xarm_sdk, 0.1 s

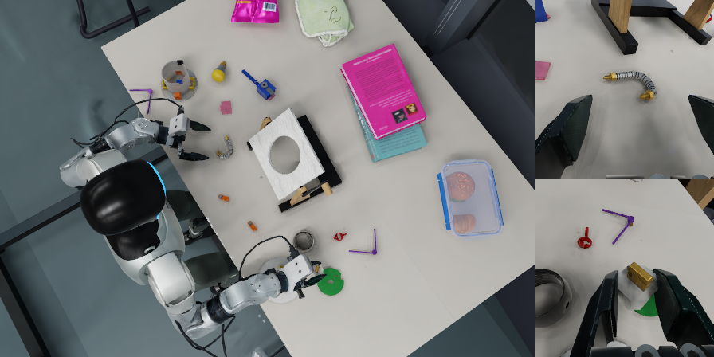R 293 -288 71, 88 -22 -42, -14 -97 22, 27. L 217 161 38, 75 -55 -37, -51 -83 21, 83. Camera 157 -260 1229, 12 20 -97, 85 -53 0
right.set_servo_cartesian([293.2, -288.1, 70.6, 152.6, -62.0, 16.4])
right.set_gripper_position(275)
left.set_servo_cartesian([217.5, 160.8, 37.8, 151.0, -64.8, -4.9])
left.set_gripper_position(850)

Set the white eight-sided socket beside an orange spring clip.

right.set_servo_cartesian([273.6, -265.6, 73.3, 152.5, -61.6, 23.0])
right.set_gripper_position(139)
left.set_servo_cartesian([217.4, 160.7, 37.9, 150.9, -64.8, -4.9])
